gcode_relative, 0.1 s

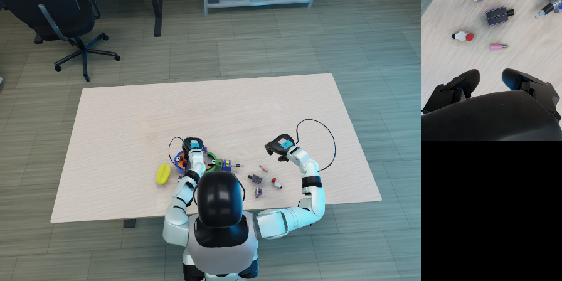R 299 -246 174, 0 1 -100, 70 72 0, 29, tips -11 63 126, -11 100 124, -47 42 56. L 397 108 44, 3 17 -98, 99 -15 1, 0, tips 8 77 122, 8 84 125, 46 40 54. Camera -112 27 1105, 47 -1 -88, -5 -100 -2

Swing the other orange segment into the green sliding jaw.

T1 G91 G1 X0.0 Y0.0 Z0.0 A0.0 B0.0 C0.0 S34.4
T2 G91 G1 X-1.8 Y-2.5 Z-0.1 A0.2 B0.2 C0.1 S0.0
